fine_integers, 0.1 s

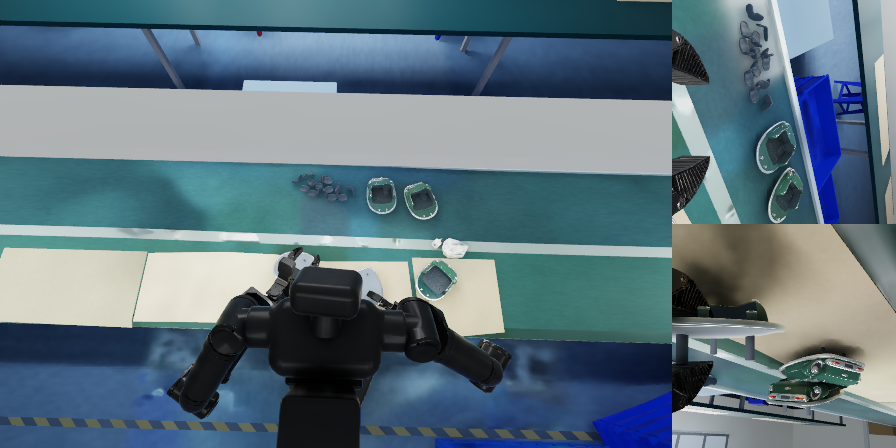R 161 -171 95, 52 76 -39, 20 33 92, 35. L 281 85 307, 77 -40 -50, -43 -90 6, 61. Camera -33 -22 1506, 34 1 -94, 3 -100 0
16125,-17107,9453,6782,22714,15027,3503,28143,8508,30659,24549,-5109,13979,6118

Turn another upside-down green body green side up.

16315,-17035,10003,6973,22783,15097,0,28153,8499,30655,24549,-5122,13983,6165
